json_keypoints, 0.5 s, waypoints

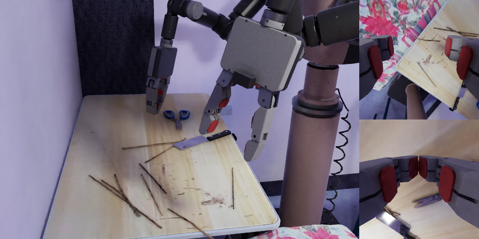R 541 -257 45, 22 9 -97, -53 -83 -20, 13. L 419 414 254, 28 1 -96, 61 -77 17, 106. Camera 632 1169 659, -13 -90 -41, -99 14 0
{"right": {"points": [514.4, -267.7, 161.8, 549.6, -243.0, 48.5, 532.1, -270.4, 42.0]}, "left": {"points": [385.7, 412.9, 368.7, 457.9, 365.5, 264.3, 380.8, 462.3, 242.7]}}

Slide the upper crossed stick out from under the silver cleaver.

{"right": {"points": [520.6, -122.4, 168.2, 571.9, -63.2, 75.8, 554.1, -85.6, 57.8]}, "left": {"points": [385.7, 413.1, 368.7, 457.8, 365.6, 264.3, 380.9, 462.3, 242.7]}}
